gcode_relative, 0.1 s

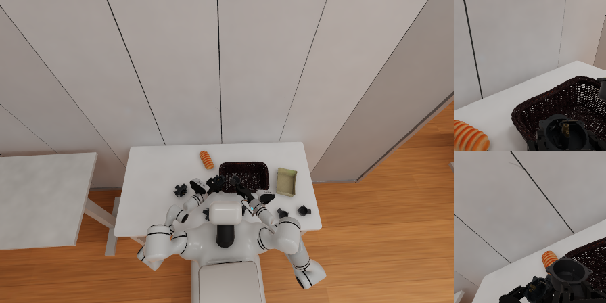R 322 -92 218, 82 45 -36, 16 -78 -61, 20. L 374 16 169, 68 -56 -47, -64 -77 0, 54. Camera -190 -2 1444, 51 -3 -86, -5 -100 0

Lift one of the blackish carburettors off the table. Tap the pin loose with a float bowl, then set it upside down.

T1 G91 G1 X-6.7 Y-11.3 Z-6.9 A3.0 B1.7 C-2.1 S0.0
T2 G91 G1 X0.0 Y0.0 Z0.0 A0.0 B0.0 C0.0 S13.0
